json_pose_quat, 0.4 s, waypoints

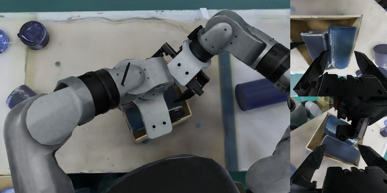R 244 -87 90, -16 69 -71, 90 40 19, 82. L 229 -22 78, 4 16 -99, -2 99 16, 64. Camera 98 9 717, 21 -8 -97, -35 -94 0
{"right": {"position": [0.244, -0.087, 0.090], "rotation": [0.264, -0.472, -0.793, -0.278], "gripper": 0.082}, "left": {"position": [0.229, -0.022, 0.078], "rotation": [0.019, -0.009, 0.997, 0.078], "gripper": 0.064}}

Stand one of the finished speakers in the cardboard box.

{"right": {"position": [0.248, -0.097, 0.080], "rotation": [0.335, -0.577, -0.674, -0.316]}, "left": {"position": [0.232, -0.023, 0.074], "rotation": [0.017, -0.012, 0.997, 0.080], "gripper": 0.063}}
